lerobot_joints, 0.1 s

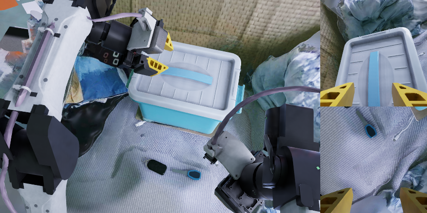R joints 0 75 67 -74 -9 -54, 239 -141 179, 15 16 -98, 82 -57 3, 50. L joints 2 129 133 -86 61 101, 453 43 260, 10 -87 -49, -95 6 -30, 39. Camera 110 -15 704, 45 9 -89, 20 -98 0
{"right_j1.pos": 0.4, "right_j2.pos": 75.1, "right_j3.pos": 67.4, "right_j4.pos": -73.7, "right_j5.pos": -9.1, "right_j6.pos": -53.9, "right_grip.pos": 53, "left_j1.pos": 2.1, "left_j2.pos": 128.5, "left_j3.pos": 132.5, "left_j4.pos": -86.3, "left_j5.pos": 60.9, "left_j6.pos": 101.4, "left_grip.pos": 41}

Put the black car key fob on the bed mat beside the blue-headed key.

{"right_j1.pos": 0.4, "right_j2.pos": 75.1, "right_j3.pos": 67.4, "right_j4.pos": -73.7, "right_j5.pos": -9.1, "right_j6.pos": -53.9, "right_grip.pos": 53, "left_j1.pos": 2.1, "left_j2.pos": 128.6, "left_j3.pos": 131.8, "left_j4.pos": -85.6, "left_j5.pos": 60.7, "left_j6.pos": 101.1, "left_grip.pos": 42}
